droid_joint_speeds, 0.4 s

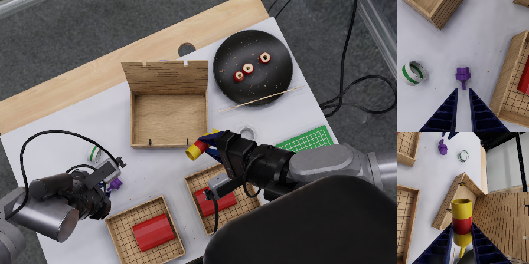R joints -17 -47 70 -114 26 35 -89, 289 -40 138, 56 55 -62, 73 3 68, 30. L joints -57 59 -99 -86 80 21 120, 303 216 49, 8 -33 -94, -97 -26 0, 21. Camera 171 29 1129, 15 -7 -99, -43 -90 0

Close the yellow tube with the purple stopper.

[0.00, 0.00, 0.00, 0.00, 0.00, 0.00, 0.00, 0.83, 0.06, -0.07, 0.00, 0.11, 0.02, -0.04, 0.04, 0.80]
